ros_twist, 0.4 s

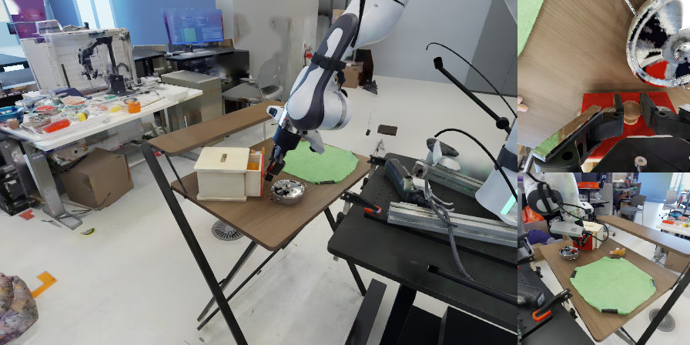R 593 157 54, 31 19 -93, -53 85 0, 24. Camera 146 845 529, 50 -71 -50, -82 -58 0

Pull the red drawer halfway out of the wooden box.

twist: {linear: {x: -0.023, y: -0.014, z: 0.000}, angular: {x: 0.00, y: 0.00, z: 0.00}}
gripper: {position: 0.000}
